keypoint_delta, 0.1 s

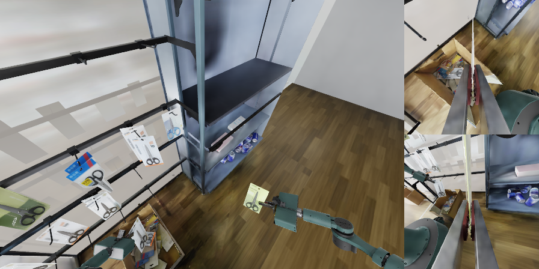R 287 716 212, -78 46 41, 54 20 81, 2. L -391 916 108, 19 82 53, 98 -16 -11, 2. Base. Camera 1383, 0 73 68, 100 0 0

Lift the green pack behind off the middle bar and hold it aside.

R500500500502501504497499496 L465504476482503503490500501 B500500500
